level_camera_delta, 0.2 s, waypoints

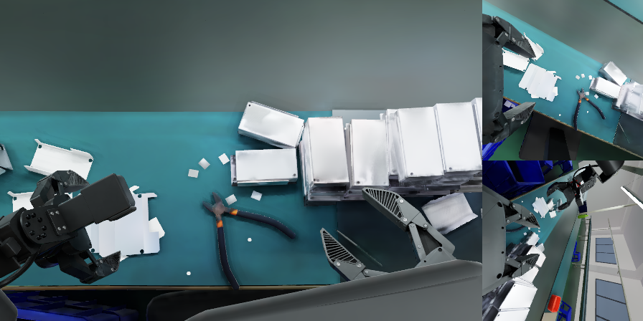R 135 632 80, -64 35 68, 73 0 68, 71. L -207 752 81, 18 96 21, 44 12 -89, 108. Camera 836, 0 97 22, 100 0 0

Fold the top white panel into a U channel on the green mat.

R484510484500498502499 L506508503497506504500
